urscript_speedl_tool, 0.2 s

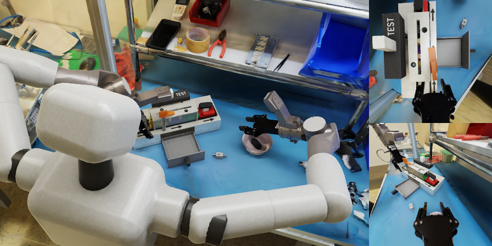R 219 990 790, -72 47 50, 57 -1 82, 41. L -130 1024 792, 32 94 13, 29 3 -96, 53. Camera 1108, 0 78 63, 100 0 0

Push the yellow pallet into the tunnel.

speedl(in_tool([0.042, 0.001, 0.050, 0.11, -0.41, -0.40]), a=5) # right
rq_move(108) # right
speedl(in_tool([-0.021, 0.055, -0.081, -0.03, 0.08, 0.02]), a=5) # left
rq_move(83) # left
